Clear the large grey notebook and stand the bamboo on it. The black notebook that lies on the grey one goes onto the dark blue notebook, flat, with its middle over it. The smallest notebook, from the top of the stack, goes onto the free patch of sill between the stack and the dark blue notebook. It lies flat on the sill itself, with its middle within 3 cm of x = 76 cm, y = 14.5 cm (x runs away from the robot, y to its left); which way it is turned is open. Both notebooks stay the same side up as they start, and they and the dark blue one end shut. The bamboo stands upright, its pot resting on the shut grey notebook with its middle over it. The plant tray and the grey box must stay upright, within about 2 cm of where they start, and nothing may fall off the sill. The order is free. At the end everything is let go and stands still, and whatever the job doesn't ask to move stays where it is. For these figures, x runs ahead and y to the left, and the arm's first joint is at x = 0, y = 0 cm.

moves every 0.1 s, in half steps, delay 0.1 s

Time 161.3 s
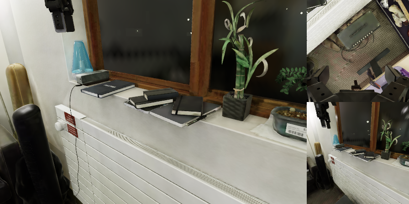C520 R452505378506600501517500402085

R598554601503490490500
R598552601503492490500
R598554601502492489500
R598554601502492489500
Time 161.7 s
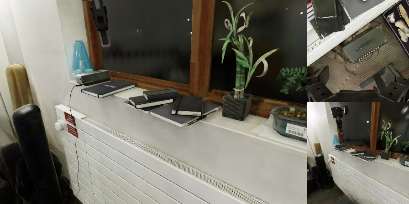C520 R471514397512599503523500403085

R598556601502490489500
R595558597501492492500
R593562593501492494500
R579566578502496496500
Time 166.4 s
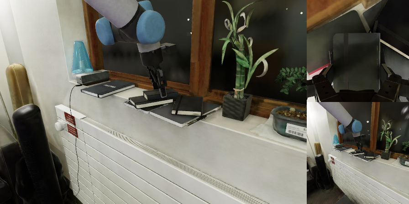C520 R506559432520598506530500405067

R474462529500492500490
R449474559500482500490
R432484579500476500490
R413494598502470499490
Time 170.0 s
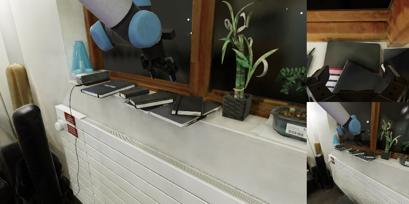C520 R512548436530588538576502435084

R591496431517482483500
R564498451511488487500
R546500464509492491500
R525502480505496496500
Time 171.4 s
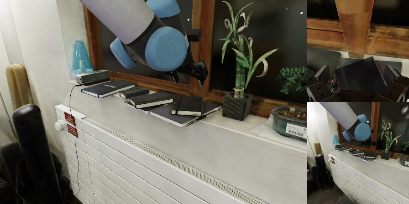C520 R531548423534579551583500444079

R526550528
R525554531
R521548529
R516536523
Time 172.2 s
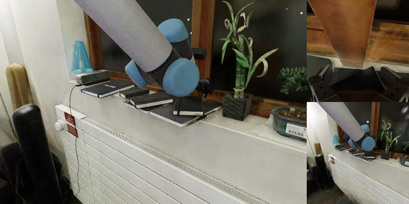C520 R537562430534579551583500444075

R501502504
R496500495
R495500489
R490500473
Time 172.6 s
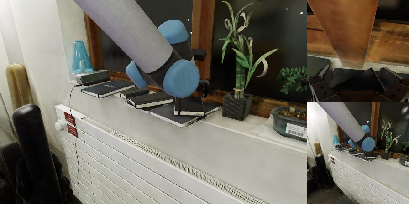C520 R537563430534579551583500444075

R489498464
R484496455
R483494456
R479494454
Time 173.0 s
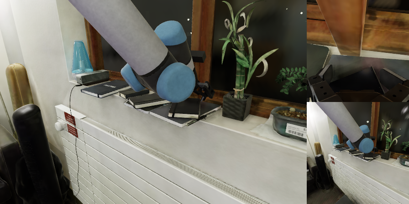C520 R535563423534579551583500444075

R479494454
R478494456
R479494461
R484494472
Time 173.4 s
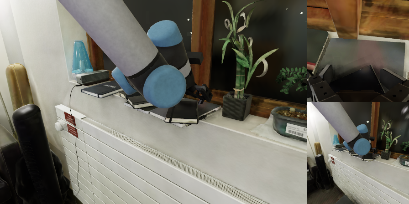C520 R531563415534579551583501444075

R490494480
R496494491
R499494496
R502494499
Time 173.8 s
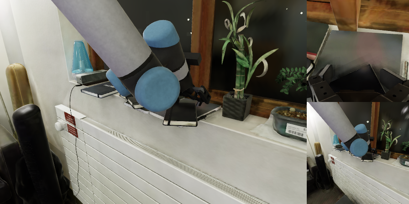C520 R529563412534579551583501444075

R502494499
R500496500
R500496500
R500496500
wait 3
R500484500
R501470502
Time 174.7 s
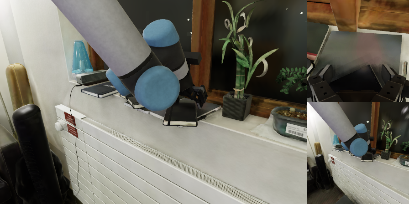C520 R529563412534579551583500444074

R499448496499496496500
R497438492500494490500
R487446472501486477460
R479464458501480467460
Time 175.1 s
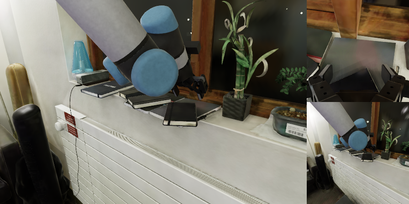C520 R529554411536578552584497446074

R469482436501472454460
R464486427503468446472
R461492419502466442486
R462494421501466440500
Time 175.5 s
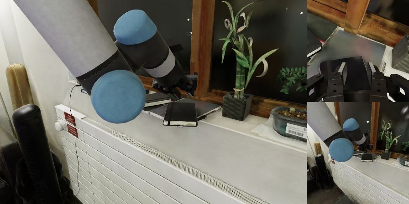C520 R523550399547565560588472461031

R464506430498468440500
R466512436497472438500
R469522444494476438500
R471526447493478436500
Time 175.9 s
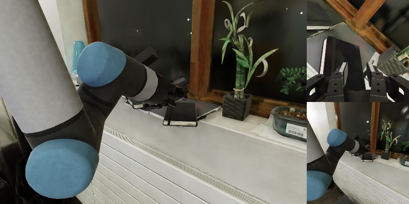C520 R517550387556545569576439478030

R475532452490480435500
R475534456490482435500
R476536460490484435500
R479540464490484435500
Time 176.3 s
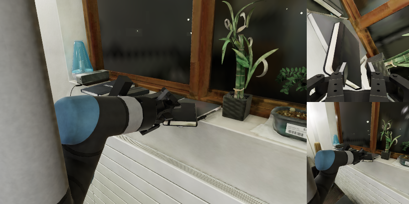C520 R512555378562525575547412490030

R481538467490486438500
R483538470490488443500
R488528479494492458500
R489522485496494471500
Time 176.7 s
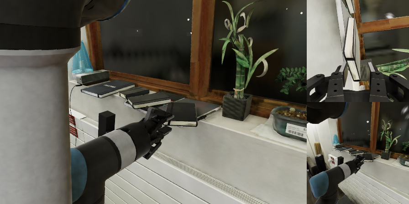C520 R509561372561505579511401498030

R494512492497498485500
R495510494497498490500
R499508498
R497506500
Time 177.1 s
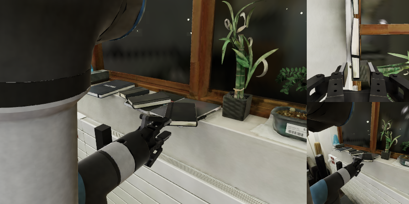C520 R508562371560500580500400500030

R498506501
R498504501
R500504500
hold
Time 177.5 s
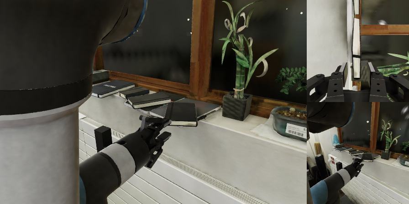C520 R508563371560500580500400500030

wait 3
R494500512500504500500
R489502523500508500500
R488502541500512500500
R494502549501512502500
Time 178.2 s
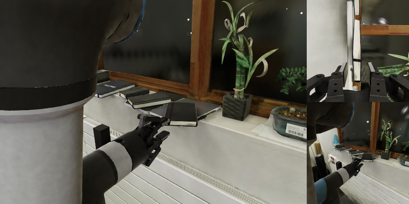C520 R507563373562500578500400500030

R504500549501508502500
R513500538
R515500524
R513498515
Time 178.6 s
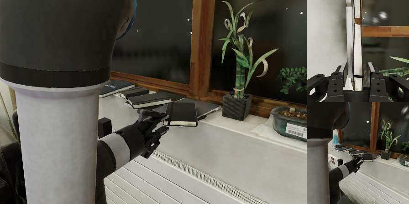C520 R508564381566500575500400500030

R507496507
R505496504
R503496500500502500470
R503496500500502500470
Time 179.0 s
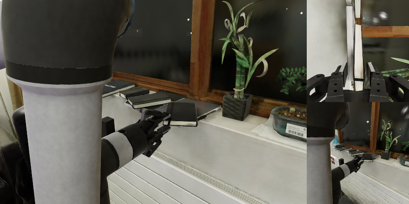C520 R509564382566500575500400500029

R503496500500500500472
R501496502500500500484
R500498500500500500483
R500498500500500500483
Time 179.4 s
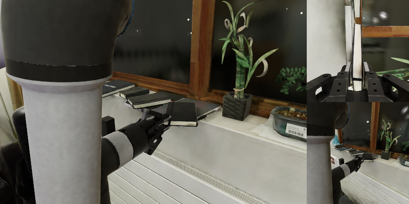C520 R509563382566500575500400500017

hold
hold
hold
hold
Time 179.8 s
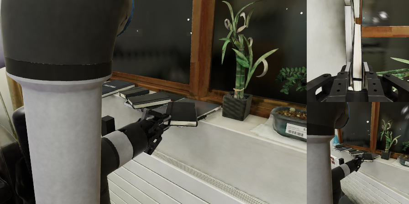C520 R509563382566500575501400500017

R499488498
R496474498
R491454501
R485444506
R466456525
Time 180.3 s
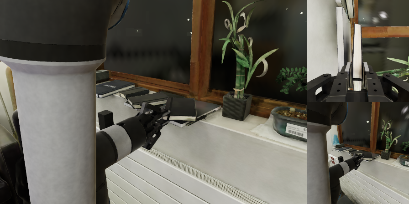C520 R508558382566500575500400500017

R451476541
R426494569
R414496582
R401500595
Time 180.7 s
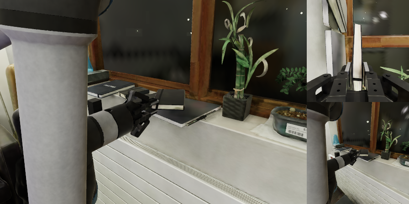C520 R498553391566500575500400500017

R398502594
R396504595
R397504592
R397506592
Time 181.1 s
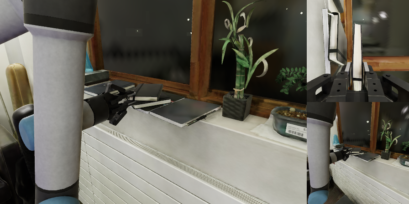C520 R480553408566500575500400500017

R397506592
R398506594
R399504596
R399502596
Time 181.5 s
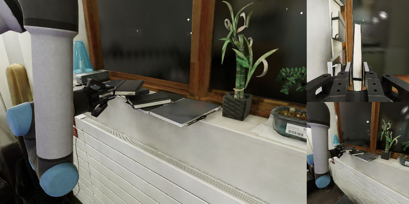C520 R462554425566500575500400500017

R399502596
R399502596
R399500596
R406502588
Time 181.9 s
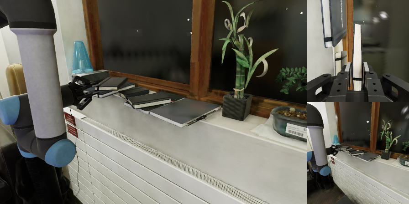C520 R444554442566500575500400500017

R416504581
R444520558
R465534540
R489544518
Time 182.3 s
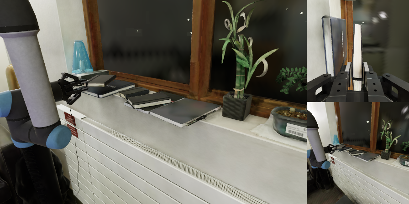C520 R430555456566500575500400500016

R494542512
R500534503
R498524501
R499514498
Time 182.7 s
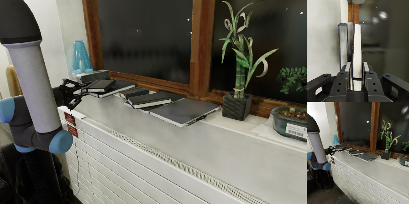C520 R429561458566500575500400500017

R499508498
R498506497
R499506498
R499504498
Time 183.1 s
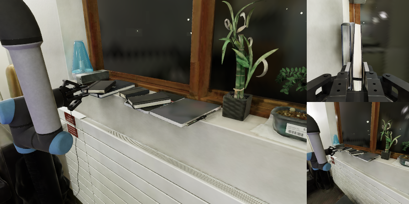C520 R429562458566500575500400500017

hold
hold
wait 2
R500502500500500500519
R500502500500500500519
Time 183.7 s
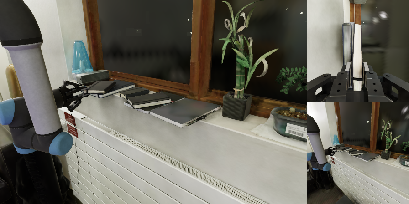C520 R429562457566500575500400500017

R500502500500500500519
R500500500500500500511
R489500488
R481500477
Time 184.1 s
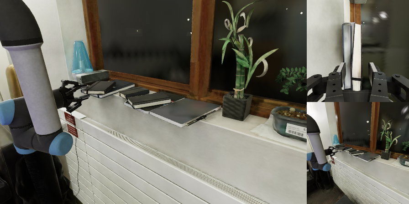C520 R429563457566500575500400500036

R468500456
R463498445
R486492441504502509500
R514488445509502516500
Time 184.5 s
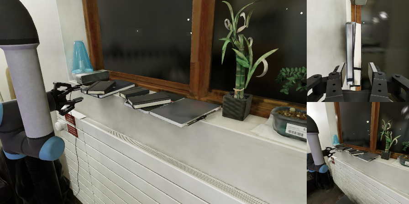C520 R424563449566501575501400500036

R564478439517504530540
R590472430520504538540
R615464417524504547540
R618462414525504548536
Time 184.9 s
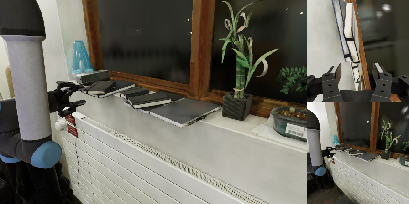C520 R435560437567506574520402490055

R623462411528504549524
R624464412528506549513
R628468414525506548500
R629470419525508548500
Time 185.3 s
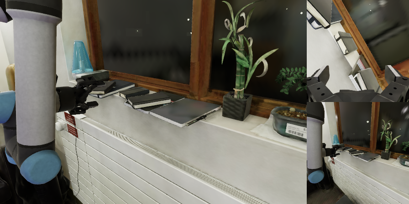C520 R457555421566515574548416474085

R633472421524510547500
R632474424525512544500
R635476424522512544500
R636478428522514544500
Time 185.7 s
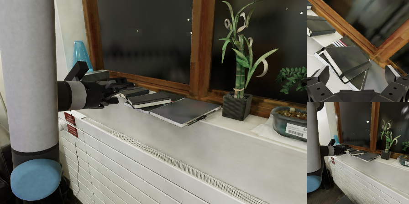C520 R481550407565523573568439459085

R640480430521516542500
R641480435519516540500
R642482434518518539500
R643482435518518539500
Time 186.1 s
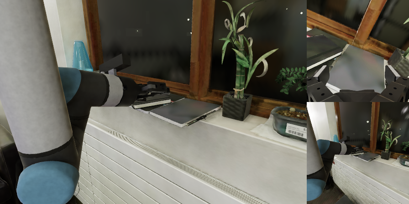C520 R506548395564532570576465446085

R645484437518518539500
R643482438518516539500
R633490458516514533500
R623500475513512525500
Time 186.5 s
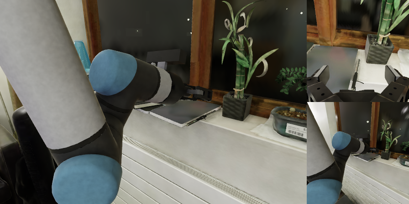C520 R531546384563540567575491435085

R592510500507508513500
R564514510502504506500
R531512515
R520510510
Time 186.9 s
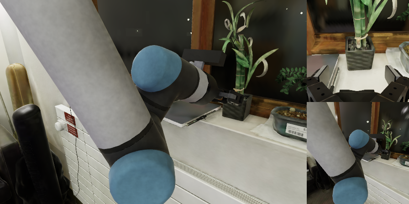C520 R547548383563542566573499431085

R505506504
R504504502
hold
hold
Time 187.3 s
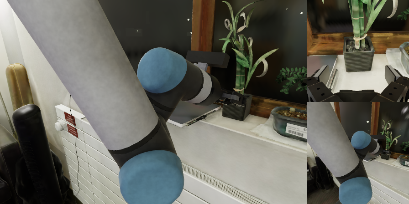C520 R549549384562542566573500431085

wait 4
R507504507500498500500
R518510514500496500500
R535522531500492500500
R548530542500488500500
R550532548500490500500
